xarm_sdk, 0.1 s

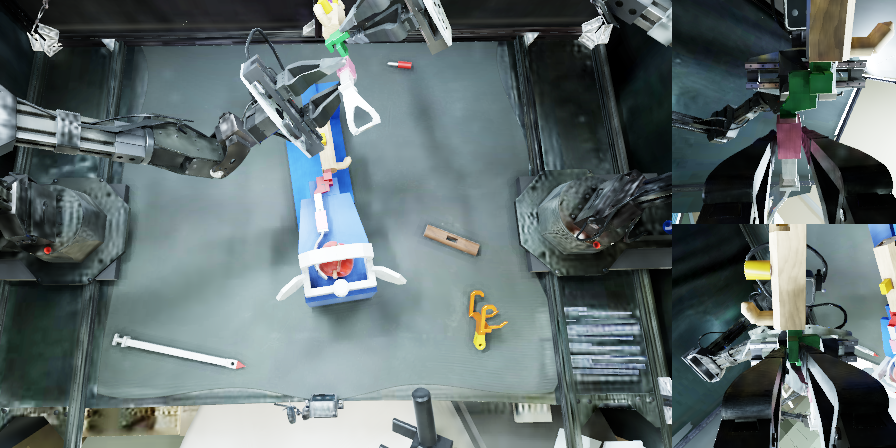R 178 -45 341, -7 81 -58, -39 -56 -73, 8. L 125 -37 331, 38 -83 41, 40 54 74, 17. Camera -198 -18 812, 25 -1 -97, -2 -100 1
right.set_servo_cartesian([177.9, -44.7, 341.3, -128.6, 20.6, -10.6])
right.set_gripper_position(111)
left.set_servo_cartesian([124.6, -36.7, 330.9, 61.1, 32.4, 7.8])
left.set_gripper_position(239)

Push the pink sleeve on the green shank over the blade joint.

right.set_servo_cartesian([178.5, -45.3, 341.5, -128.5, 20.5, -10.5])
right.set_gripper_position(0)
left.set_servo_cartesian([124.1, -36.5, 332.3, 61.2, 32.3, 8.4])
left.set_gripper_position(0)
